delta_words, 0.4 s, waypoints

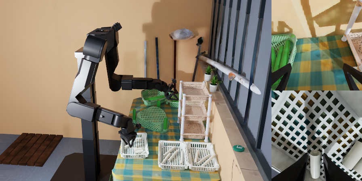R -39 902 1516, 11 99 10, 66 0 -75, 29. L 306 766 1986, 84 54 -2, -11 14 -98, 99. Base. Camera 921, 0 34 94, 100 0 0

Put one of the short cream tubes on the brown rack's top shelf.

R near 2 tipnear 1 close 10 L up 1 tipaway 0 B500500500
